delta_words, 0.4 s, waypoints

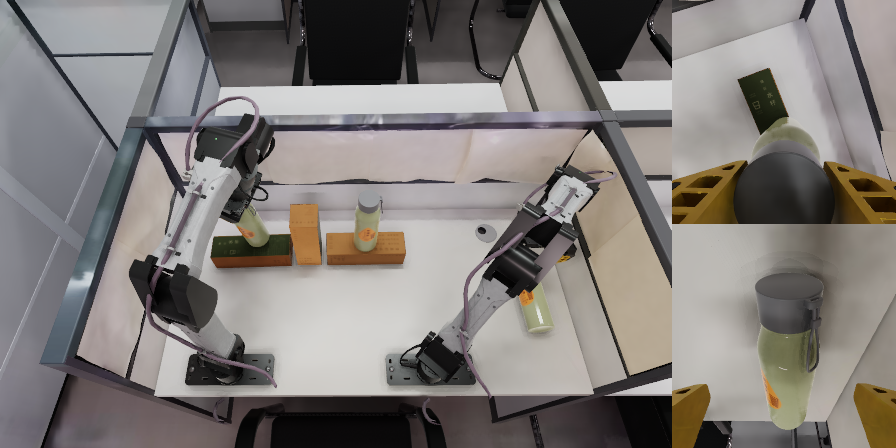R 460 900 430, 0 97 -26, 100 1 3, 94. L -233 724 489, -31 92 23, 34 -11 93, 46. Camera 992, -2 86 51, 100 2 0

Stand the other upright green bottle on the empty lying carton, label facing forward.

R right 2 down 10 near 2 tipaway 0 open 1 L left 9 up 2 away 2 ccw 1 tipleft 3 close 45
